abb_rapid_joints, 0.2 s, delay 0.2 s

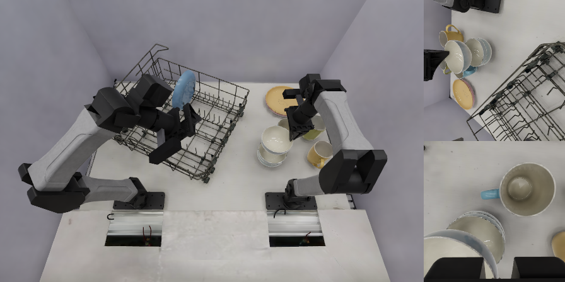R joints 0 78 74 -79 -6 -7, 198 -293 178, 11 10 -99, 13 -99 -9, 3. L joints -50 67 90 -77 19 111, 163 81 331, 11 -64 -76, -17 74 -65, 74. Camera -191 10 855, 49 0 -87, 0 -100 0
T_ROB_R: MoveAbsJ [-0.2,78.1,73.5,-79.0,-6.1,-7.4], vmax, fine, tool0;
T_ROB_R: g_MoveTo 3.0;
T_ROB_L: MoveAbsJ [-50.4,66.6,90.2,-77.2,19.1,111.5], vmax, fine, tool0;
T_ROB_L: g_MoveTo 73.9;

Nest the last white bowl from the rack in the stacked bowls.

T_ROB_R: MoveAbsJ [-0.8,76.4,69.9,-76.5,-5.4,-7.7], vmax, fine, tool0;
T_ROB_R: g_MoveTo 0.0;
T_ROB_L: MoveAbsJ [-50.5,66.8,89.9,-77.7,18.5,111.0], vmax, fine, tool0;
T_ROB_L: g_MoveTo 74.0;
